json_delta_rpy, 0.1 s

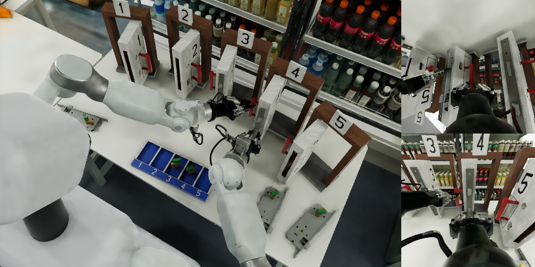R 628 -205 123, 88 2 -47, 2 -100 0, 20. L 704 -148 166, 77 -57 -29, 59 80 0, 17. Camera -13 -343 1179, 44 25 -86, 50 -87 0

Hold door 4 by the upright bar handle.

{"right": {"position": {"x": 0.4, "y": 0.2, "z": 0.0}, "grip": 0.00}, "left": {"grip": 0.12}}
